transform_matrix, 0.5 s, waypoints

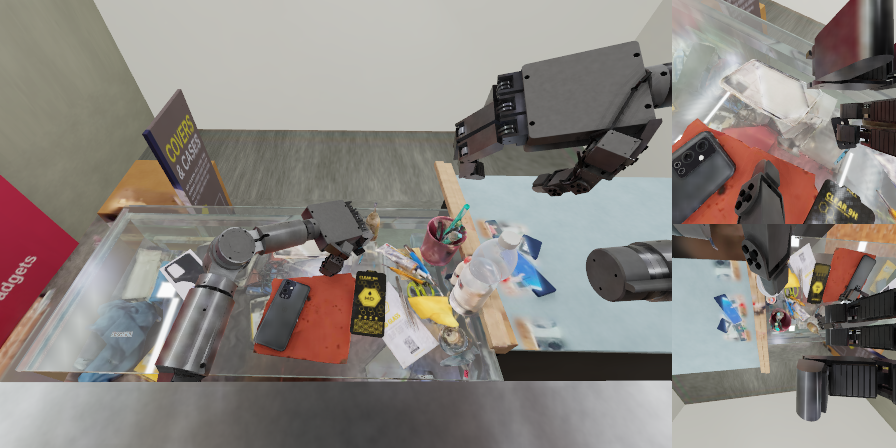R 385 -253 361, 20 -16 -97, -63 -78 0, 61, tips -59 -57 142, -75 -126 141, -52 -147 140, -6 -90 64. L 460 1 38, -13 27 -95, 85 -46 -24, 95, tips -59 61 142, -80 166 130, -58 193 128, -11 105 32. Base. Head 0 50. Camera 58 -1 632, 64 0 -77, 0 -100 0
right matrix: 0.751 -0.628 0.204 0.385 -0.607 -0.778 -0.164 -0.253 0.262 0.000 -0.965 0.361; gripper: 0.061; thumb: -0.059 -0.057 0.142; index: -0.075 -0.126 0.141; middle: -0.052 -0.147 0.140; ring: -0.006 -0.090 0.064
left matrix: 0.503 0.855 -0.127 0.460 0.847 -0.459 0.268 0.001 0.171 -0.243 -0.955 0.038; gripper: 0.095; thumb: -0.059 0.061 0.142; index: -0.080 0.166 0.130; middle: -0.058 0.193 0.128; ring: -0.011 0.105 0.032
base: 0.000 0.000 0.000
head: 0.000 0.870

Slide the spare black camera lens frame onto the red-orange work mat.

right matrix: 0.751 -0.628 0.204 0.385 -0.607 -0.778 -0.164 -0.253 0.262 -0.001 -0.965 0.361; gripper: 0.064
left matrix: 0.621 0.782 -0.064 0.503 0.757 -0.576 0.307 0.024 0.203 -0.239 -0.949 0.037; gripper: 0.098; thumb: -0.059 0.062 0.142; index: -0.079 0.165 0.130
base: 0.000 0.000 0.001
head: 0.000 0.867
